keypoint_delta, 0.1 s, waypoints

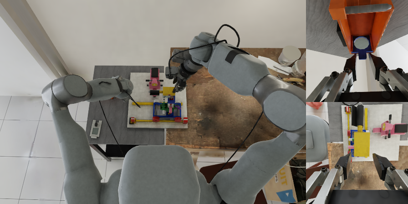R 84 910 474, -23 97 4, 4 -3 100, 45. L -295 1173 638, -48 71 51, -73 0 -69, 23. Camera 1229, -1 91 40, 100 1 0

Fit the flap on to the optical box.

R501500501498500494498501503 L502494497504503501497503496
